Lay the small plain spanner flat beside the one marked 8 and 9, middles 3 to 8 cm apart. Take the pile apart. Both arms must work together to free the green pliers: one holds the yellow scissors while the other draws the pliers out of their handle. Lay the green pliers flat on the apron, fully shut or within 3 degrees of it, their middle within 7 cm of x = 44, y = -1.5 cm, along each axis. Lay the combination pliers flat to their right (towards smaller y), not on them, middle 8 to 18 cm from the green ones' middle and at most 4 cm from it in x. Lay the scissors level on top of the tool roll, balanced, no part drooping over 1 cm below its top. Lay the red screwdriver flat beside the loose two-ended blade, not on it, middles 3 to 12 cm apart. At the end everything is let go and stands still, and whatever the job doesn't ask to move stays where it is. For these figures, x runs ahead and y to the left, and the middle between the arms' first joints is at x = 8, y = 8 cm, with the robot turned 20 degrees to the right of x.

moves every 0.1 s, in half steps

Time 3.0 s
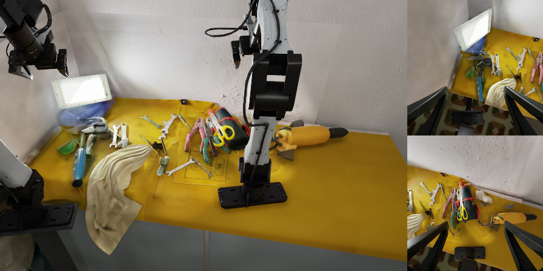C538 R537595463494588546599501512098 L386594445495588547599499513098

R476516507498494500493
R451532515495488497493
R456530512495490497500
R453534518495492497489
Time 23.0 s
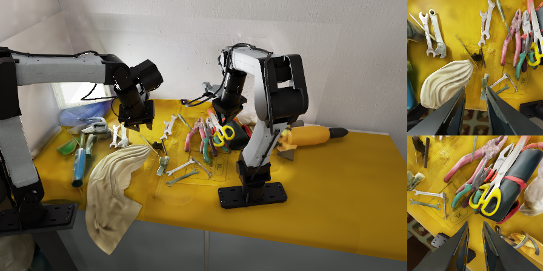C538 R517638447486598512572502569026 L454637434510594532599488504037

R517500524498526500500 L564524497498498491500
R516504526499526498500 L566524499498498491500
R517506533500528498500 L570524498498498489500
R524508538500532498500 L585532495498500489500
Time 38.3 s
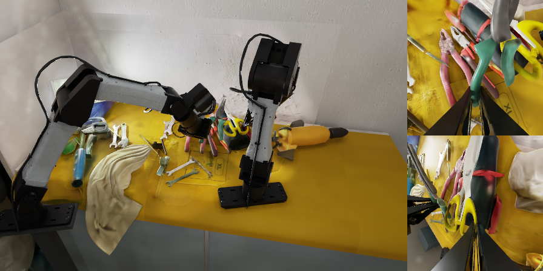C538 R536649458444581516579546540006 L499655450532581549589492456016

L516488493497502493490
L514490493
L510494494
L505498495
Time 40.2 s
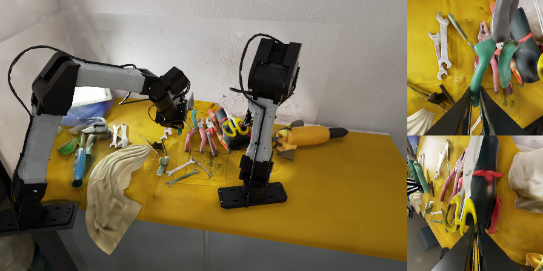C538 R536649458444581516579546540006 L477651457526590536596477486016

L386490504459462499490
L388486505462462497490
L390484503460462497490
L392478504462462495490
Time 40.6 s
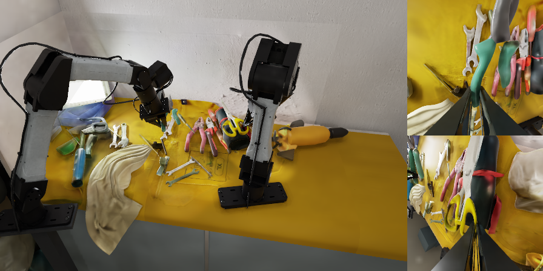C538 R536649458444581516579546540006 L461652461522595523596475510016

L401476501462462495490
L408476499462464495490
L413492496468470497490
L412514492470476497490
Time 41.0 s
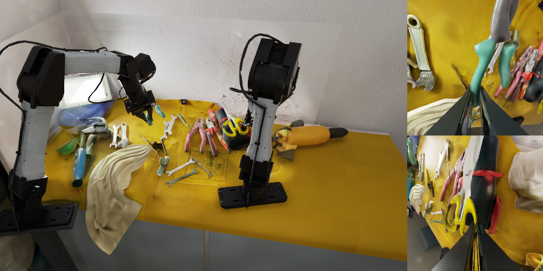C538 R536649458444581516579546540006 L449650466522596514591474531016

L417530485473482500490
L429548477475488502490
L445556471481492504490
L461548472485496503490
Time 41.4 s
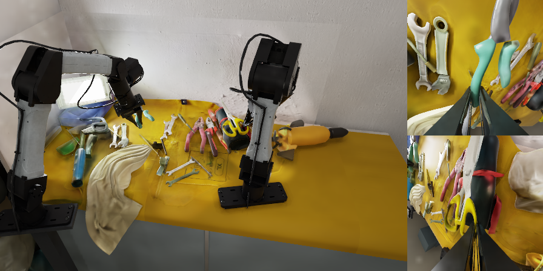C538 R536649458444581516579546540006 L439656466521597508588477541016

R500508500 L473546475489498502490
R500516500500498500495 L482540479494500501490
R500520500 L482540481
R500522498 L480536481493500503490
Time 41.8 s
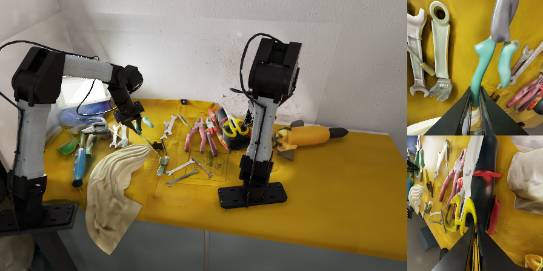C538 R536650459444582517579546540006 L438661465522597507588477541016

R499522496 L481530483493500503490
R497522493 L481528483493500503490
R497522493 L480532481491500502490
R497520493 L477536476491500504490
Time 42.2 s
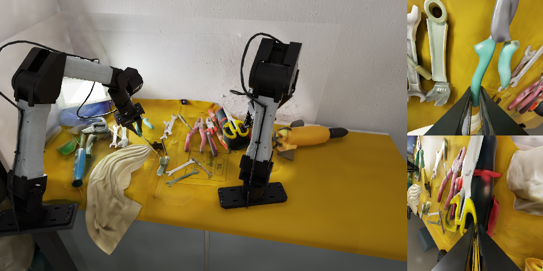C538 R536651459445582517579546541006 L439663465523597508588476541016

R497520493 L477536476491500504490
R496518491 L476532478491500504490
R496514491 L478524480491500504490
R496512491 L480520481491500504490
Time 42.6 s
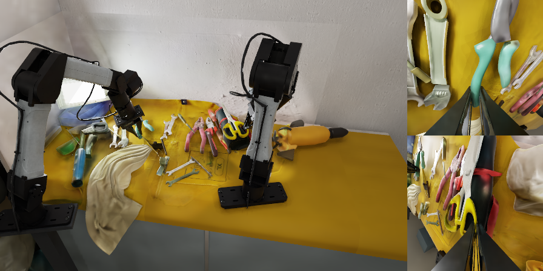C538 R536653459445582517579545541006 L438665465523597509588475541016

R496510491 L478520480491500504490
R496510491 L478520478488500506490
R496510491 L479520477488500506490
R497508493 L480518479490500506490
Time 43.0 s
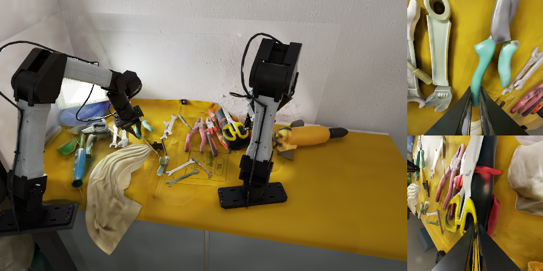C538 R536653458444581516579546540006 L437666464523597508588476542016

R499504496 L484514480491502504490
R499504498 L491510486493502503490
R499502498 L496504493
L499502496
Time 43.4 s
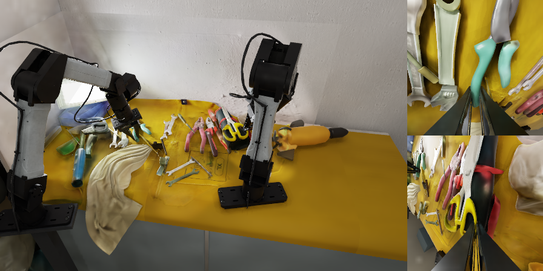C538 R536654458444581516579546541006 L436667462522597505588478542016

hold
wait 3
R500500498500498500514 L500500500500500500514
R500500498498498500513 L502498500500500500509
R500500498498498500511 L500498500500500500507
